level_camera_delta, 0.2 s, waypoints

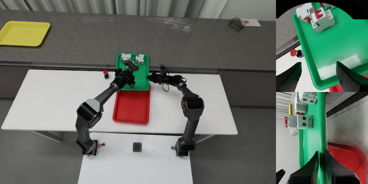R 98 882 609, -81 44 39, 47 88 -1, 11. L -72 789 555, -13 78 60, 82 43 -38, 68. Camera 1001, 2 87 48, 100 -2 0

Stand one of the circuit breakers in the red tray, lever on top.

R502500501500500500489 L514490514505500490501
